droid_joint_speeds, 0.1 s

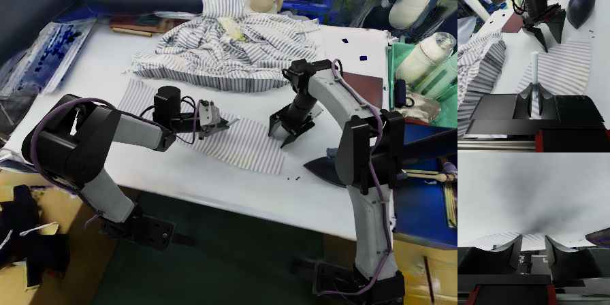R joints 26 146 125 -76 -14 62, 368 -39 11, -20 17 -96, -60 -80 -1, 52. L joints -7 102 33 41 54 39, 356 129 56, 41 -87 -28, -90 -35 -25, 11. Camera 2 -3 704, 37 14 -92, 24 -97 -5

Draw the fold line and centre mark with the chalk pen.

[0.00, 0.00, 0.00, 0.00, 0.00, 0.00, 0.40, 0.24, -0.07, -0.06, -0.06, 0.01, 0.09, 1.00]
